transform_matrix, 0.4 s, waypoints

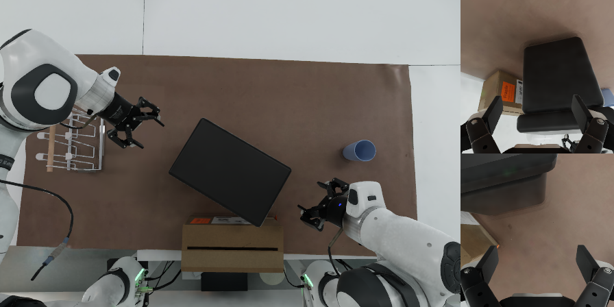R 372 -251 232, 20 29 -94, 74 -67 -4, 88. L 542 224 229, -37 -47 -80, 74 -67 5, 88. Camera 434 -13 878, 9 0 -100, 2 -100 0
right matrix: 0.637 0.744 0.202 0.372 0.687 -0.667 0.288 -0.251 0.348 -0.045 -0.936 0.232; gripper: 0.088
left matrix: 0.562 0.739 -0.372 0.542 0.574 -0.672 -0.468 0.224 -0.596 0.050 -0.802 0.229; gripper: 0.088

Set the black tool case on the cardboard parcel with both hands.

right matrix: 0.471 0.848 0.245 0.345 0.743 -0.531 0.407 -0.216 0.475 -0.009 -0.880 0.210
left matrix: 0.394 0.851 -0.348 0.544 0.624 -0.526 -0.578 0.186 -0.675 0.010 -0.738 0.210
